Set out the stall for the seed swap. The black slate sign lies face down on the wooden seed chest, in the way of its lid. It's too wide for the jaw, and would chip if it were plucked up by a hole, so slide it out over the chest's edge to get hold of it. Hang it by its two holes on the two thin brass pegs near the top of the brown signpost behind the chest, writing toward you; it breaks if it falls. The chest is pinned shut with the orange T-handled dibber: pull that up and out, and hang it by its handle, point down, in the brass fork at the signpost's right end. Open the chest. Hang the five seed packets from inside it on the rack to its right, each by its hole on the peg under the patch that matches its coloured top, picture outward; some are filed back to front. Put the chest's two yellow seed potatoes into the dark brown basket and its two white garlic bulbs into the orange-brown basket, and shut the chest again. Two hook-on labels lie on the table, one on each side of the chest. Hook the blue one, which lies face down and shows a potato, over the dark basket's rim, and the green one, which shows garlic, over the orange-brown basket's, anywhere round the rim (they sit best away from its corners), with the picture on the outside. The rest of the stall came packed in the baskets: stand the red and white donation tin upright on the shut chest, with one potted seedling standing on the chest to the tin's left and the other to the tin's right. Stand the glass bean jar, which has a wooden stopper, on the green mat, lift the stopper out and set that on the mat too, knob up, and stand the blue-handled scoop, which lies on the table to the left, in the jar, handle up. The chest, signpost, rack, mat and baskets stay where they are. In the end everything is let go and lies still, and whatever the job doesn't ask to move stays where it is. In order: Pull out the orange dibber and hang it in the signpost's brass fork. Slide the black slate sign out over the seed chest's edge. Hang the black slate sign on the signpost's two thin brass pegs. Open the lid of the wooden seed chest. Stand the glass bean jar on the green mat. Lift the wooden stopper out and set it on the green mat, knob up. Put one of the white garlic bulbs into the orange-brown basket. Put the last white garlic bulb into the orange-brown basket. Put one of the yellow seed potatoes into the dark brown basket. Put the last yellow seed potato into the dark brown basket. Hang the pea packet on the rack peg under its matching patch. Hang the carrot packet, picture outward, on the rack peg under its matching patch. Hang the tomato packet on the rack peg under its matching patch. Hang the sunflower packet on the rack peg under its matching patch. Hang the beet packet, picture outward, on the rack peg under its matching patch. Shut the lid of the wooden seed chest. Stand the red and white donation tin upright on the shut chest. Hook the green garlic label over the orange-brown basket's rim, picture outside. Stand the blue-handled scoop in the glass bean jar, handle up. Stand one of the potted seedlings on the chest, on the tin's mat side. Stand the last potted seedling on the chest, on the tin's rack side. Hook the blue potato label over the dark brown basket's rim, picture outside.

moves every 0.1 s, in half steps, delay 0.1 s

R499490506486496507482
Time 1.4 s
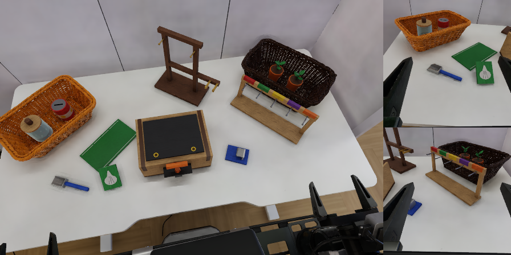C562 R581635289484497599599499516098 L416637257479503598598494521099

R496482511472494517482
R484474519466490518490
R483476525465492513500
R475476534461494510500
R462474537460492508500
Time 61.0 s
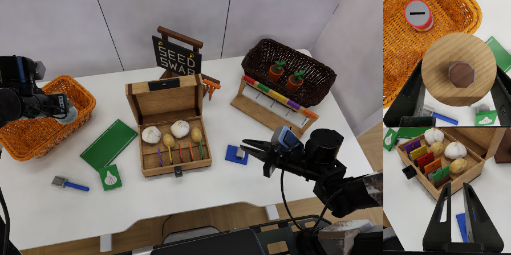C562 R534643315417531547549501587015 L410642342492583555599500514062

L562540498502504500490
L539524498
L535528499
L536536503
L549552500502504500490
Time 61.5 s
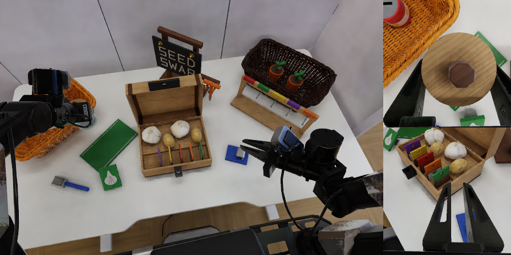C562 R534643315417531547549501587015 L421651342492583556599500513062

L535538499
L531536500
L536538503
L547548501502504500490
L535538497
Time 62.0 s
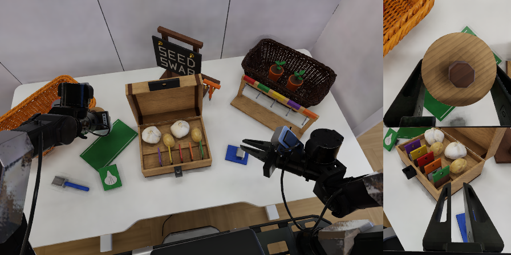C562 R534643315417531547549501587015 L430662342493583556599500511062

L520532500
L513524505
L514524503
L512522502
L508516502
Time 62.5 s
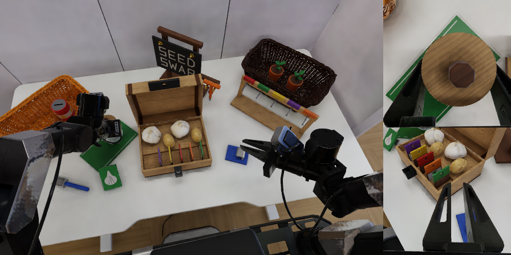C562 R534643315417531547549501587015 L435671341494583555599501510062

L507512504
L507508504
L507508504
L507508504
L507506504
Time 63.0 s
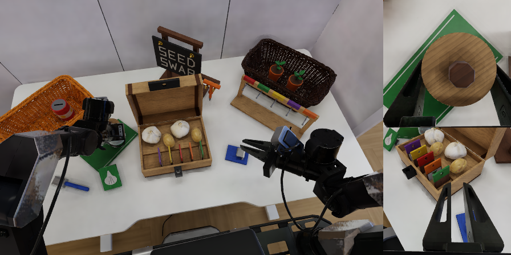C562 R534643315417531547549501587015 L436676341494583555599501510062

L505504503
hold
hold
L502496502
L502496502
hold
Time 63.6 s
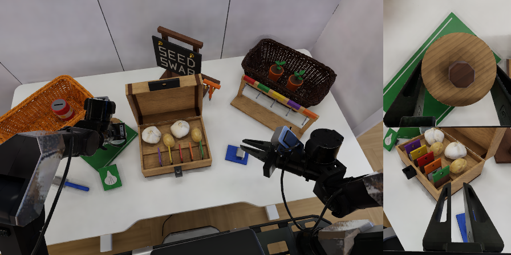C562 R534643315417531547549501587015 L437676342494583556599501510062

hold
hold
L500500500502502500515
L500500500500502500515
L500500498500500500513
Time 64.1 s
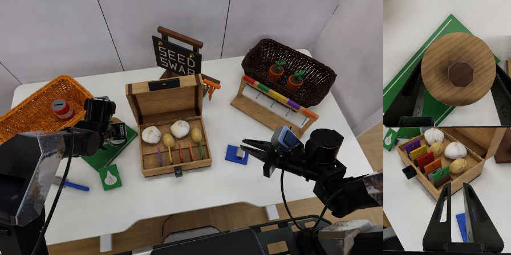C562 R534643315417531547549501587015 L437676342494582557599500510069

hold
hold
hold
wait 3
L500462500
L498424500
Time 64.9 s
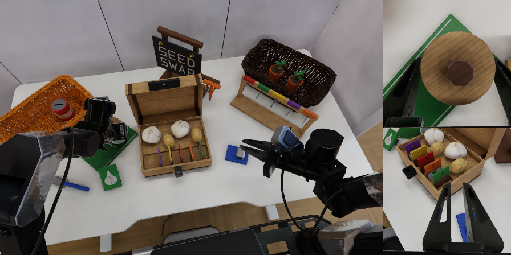C562 R534643315417531547549501587015 L437676341494583556599501510076

L500432508
L500464510
hold
L498508500
L498506500
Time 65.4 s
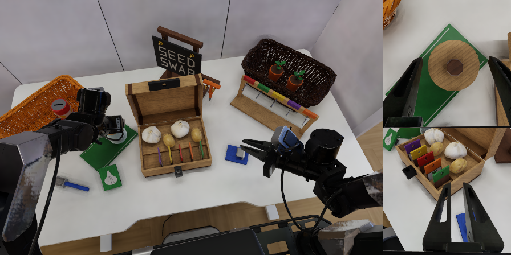C562 R534643315417531547549501587015 L437665342494581558600500510076

L498504500
hold
hold
L498500500500500500460
L500500500500500500460
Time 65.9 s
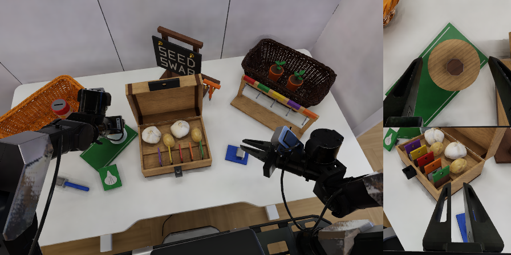C562 R534643315417531547549501587015 L437666342494582558600500510069

L500500500500500500460
L500500500500500500460
L500500500500500500470
L500500500500500500484
L500500500500500500484
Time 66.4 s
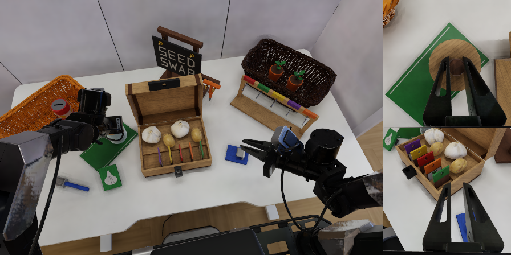C562 R534643315417531547549501587015 L437666342494582558600500510017

L500500500500500500484
L500478500
L500456500
L482452478
L467450463
L464464464
L465498460
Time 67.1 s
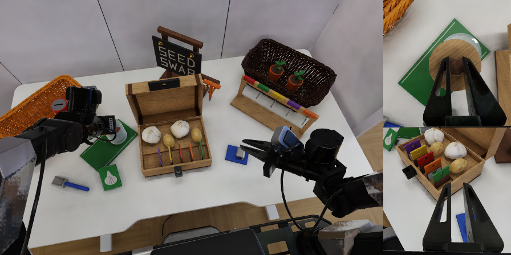C562 R534643315417531547549501587015 L434658338494582557600501509017

L463522454
L461528451
L470540467
L482552480
L486562481
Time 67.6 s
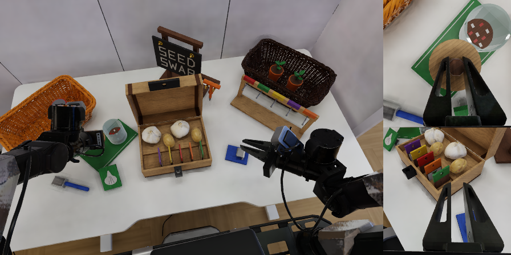C562 R534643315417531547549501587015 L427664329494581558600501509017

L491546486
L493534493
L496530497
L495532497
L495530495
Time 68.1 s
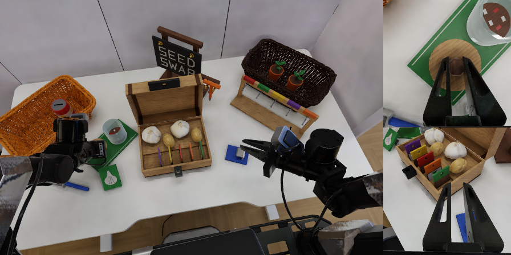C562 R534643315417531547549501587015 L425674327494582557600501510017

L496522497
L496516499
L496516499
L496516499
L496516499
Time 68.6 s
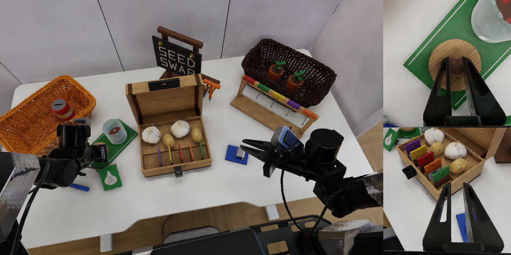C562 R534643315417531547549501587015 L425679326494582557600501510017

L496512499
L498506500
hold
hold
hold
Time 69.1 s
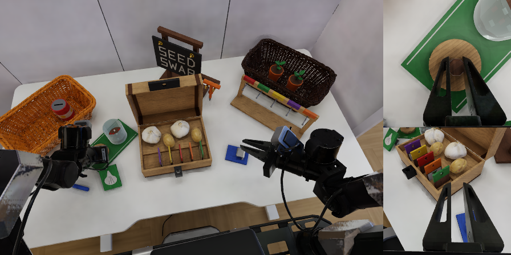C562 R534643315417531547549501587015 L425681326494582557600501510017

L498500502502500498540
L498500500502500498540
L498500500500500500540
L500500500500500500532
L500498502500500500518
L500500500500500500508
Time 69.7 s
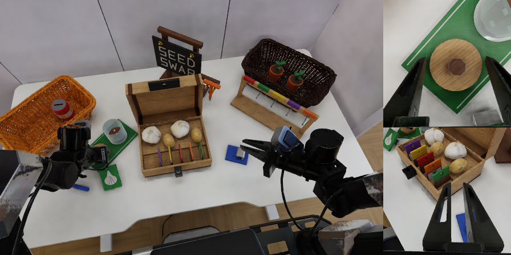C562 R534643315417531547549501587015 L424681326494582558600500510072

hold
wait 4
L517468487502496500500
L534434474506492499500
L560428488512494500500
L569444502512492502500
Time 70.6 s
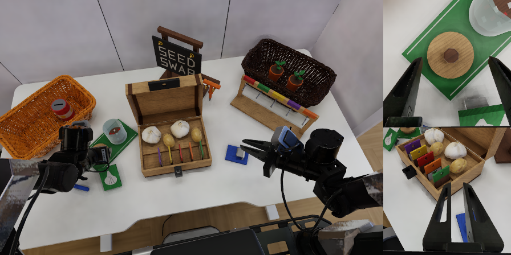C562 R534643315417531547549501587015 L427674323491580559599500515076

L575466505507492504500
L556474507506496501500
L558476508506496501500
L564474509508490502500
L581472512510492502500
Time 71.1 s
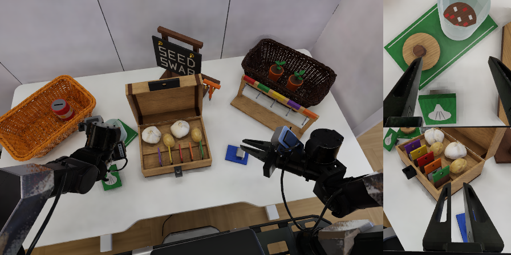C562 R534643315417531547549501587015 L440667324483576562597501525076

L558484508506496501500
L560492508505496503500
L565496509507490504500
L584498509508492502500
L562500505506496501500
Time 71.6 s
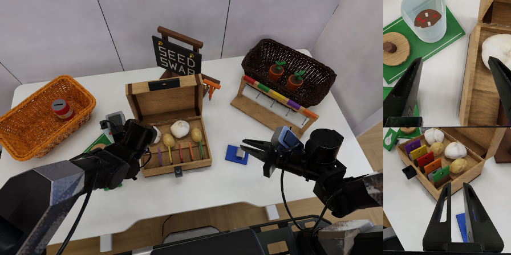C562 R534643315417531547549501587015 L455663326475571565594501535076

L550500506505496503500
L542502504506494501500
L546504505504496501500
L538504504
L532502502502498500500
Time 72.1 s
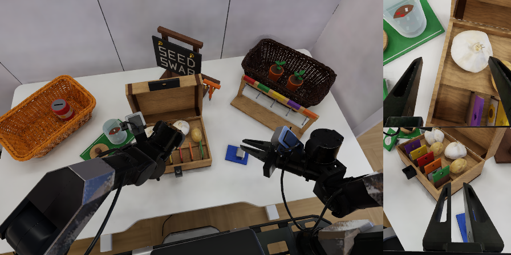C562 R534643315417531547549501587015 L465663328471568567592500540076

L524500501504496501500
L522500500
L522502502
L520502502502498500500
L520502500
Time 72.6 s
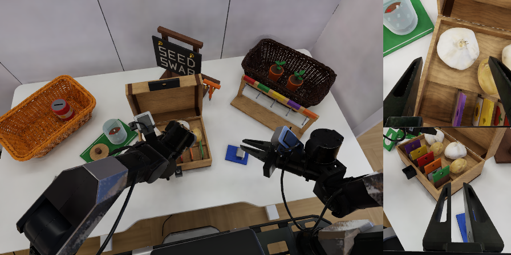C562 R534643315417531547549501587015 L470664329468567567591500542076

L516502499
L510500500
L506498499
L504500499
L504500499
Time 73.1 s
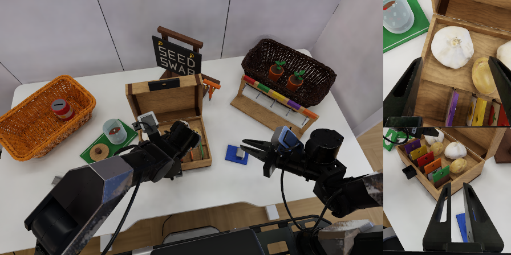C562 R534643315417531547549501587015 L472664329468567567590500543076

L504500499
hold
hold
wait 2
L494512511
L485522522502498500500
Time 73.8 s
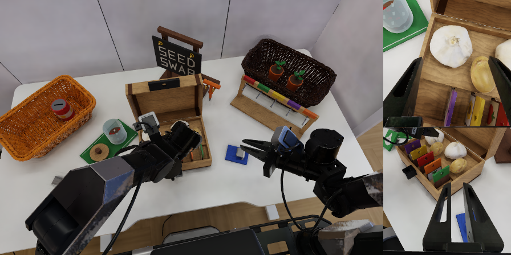C562 R534643315417531547549501587015 L472664329468566568590500543076

L481526525
L478524520
L482520517
L487516514
L487514512
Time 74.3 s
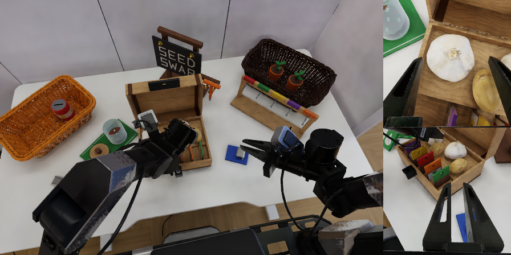C562 R534643315417531547549501587015 L470668333468565569590499543076

L487512512
L485512511
L485514511498498500500
L488510508
L491504504
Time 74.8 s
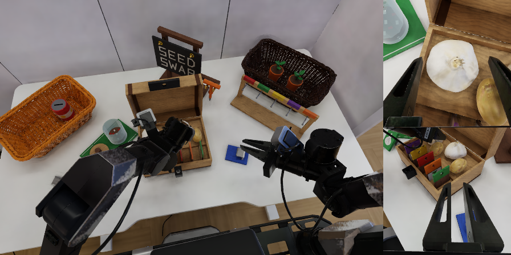C562 R534643315417531547549501587015 L469671336467566568590500544076

L495500503
L496500501
L496500501
L494502501
L495500503
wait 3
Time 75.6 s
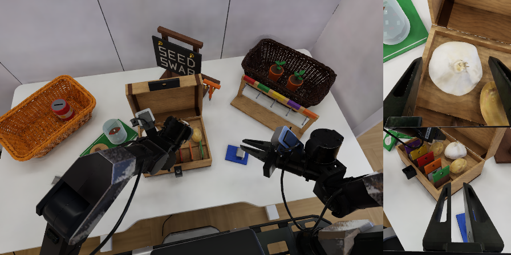C562 R534643315417531547549501587015 L468671336467566568590500544076

L498500500500498500460
L498500500500498500460
L500500500500500500460
L500500500500500500460
L500500500500500500460
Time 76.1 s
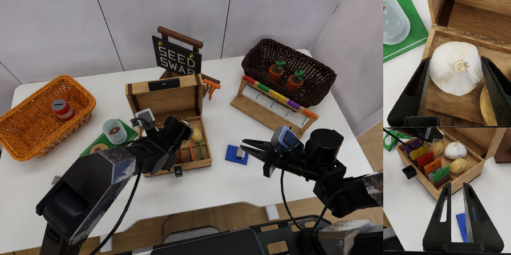C562 R534643315417531547549501587015 L468671336467566567590500544058

L500500500500500500460
L496464499
L492426498
L469420500500504498490
L449434502501508496490
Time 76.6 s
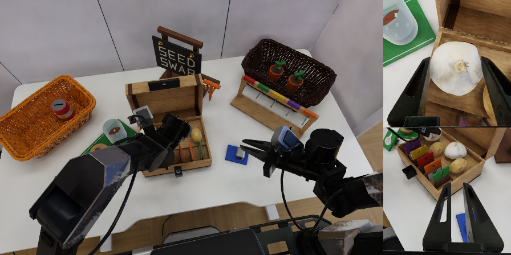C562 R534643315417531547549501587015 L466665335467568566590502543058

L433456497498504498490
L428472492496504497490
L430476492495506497490
L424474493496506497490
L452480496
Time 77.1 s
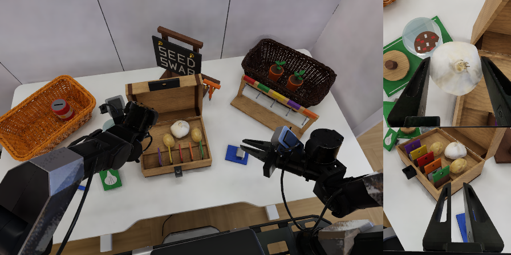C562 R534643315417531547549501587015 L451656334473571565593502536058

L452482494498502498490
L444484495496508499490
L421480496496506499490
L449482498
L451488500500502498490
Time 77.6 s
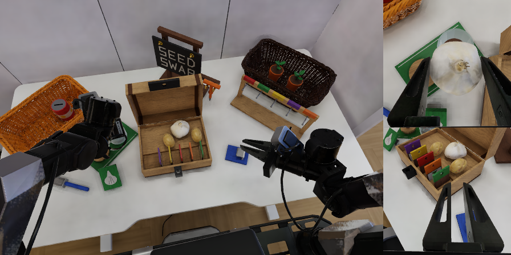C562 R534643315417531547549501587015 L437653333477573564595502532058

L442492503496508497490
L420490504496504497490
L446490503
L452496507498502500490
L443502511496508499490
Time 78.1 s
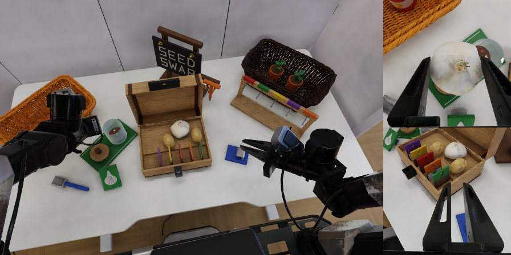C562 R534643315417531547549501587015 L424652334482576563596501527058

L420504512494506499490
L447502510
L452504513498502500490
L447510520496506499490
L424514523496504499490
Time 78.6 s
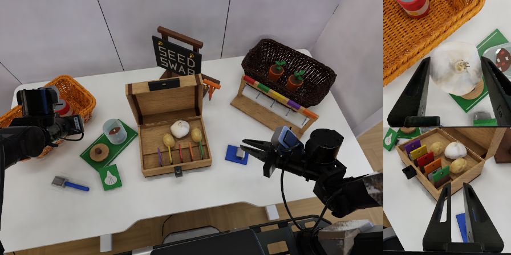C562 R534643315417531547549501587015 L411653336487579560598501520058

L452510515
L456512516498502498490
L450516525496508497490
L427520530496504499490
L452516517
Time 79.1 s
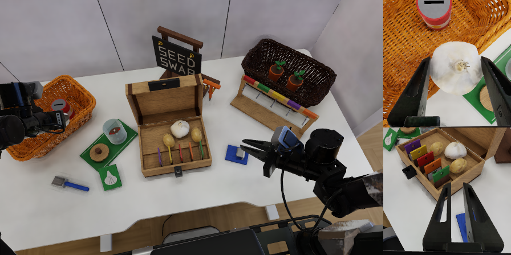C562 R534643315417531547549501587015 L398657341491581559599501515058

L458514518498502500490
L452514527498508500490
L432520533498506500490
L453518519
L458520518498502500490
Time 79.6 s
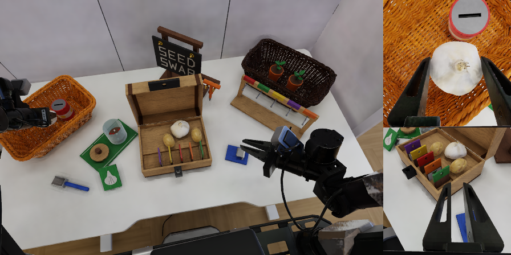C562 R534643315417531547549501587015 L385662346494583556599500511058

L452520525498508500490
L441522529498506500490
L456522516
L480526510
L494528509
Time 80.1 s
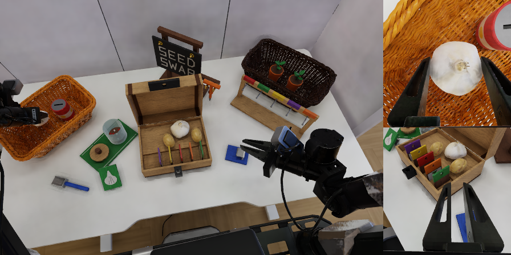C562 R534643315417531547549501587015 L374669350496585553600500508058

L499530506
L500528502498502500490
L500526502
L498518502
L497514504
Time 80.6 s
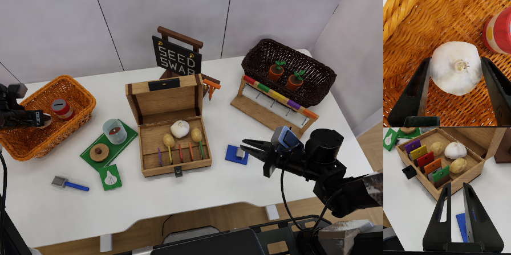C562 R534643315417531547549501587015 L374675351497585553600500507058

L497512504
L498514502
L498514502
L500510500
hold
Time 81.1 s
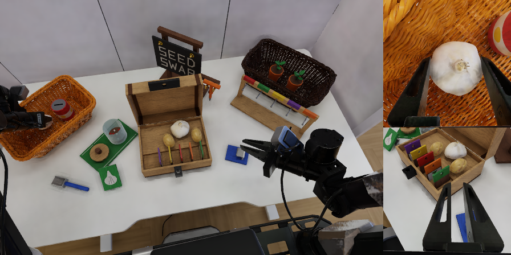C562 R534643315417531547549501587015 L373678352496585553600500507058

hold
hold
L502500500500502500520
L502500500500502500520
L500500500500502500516
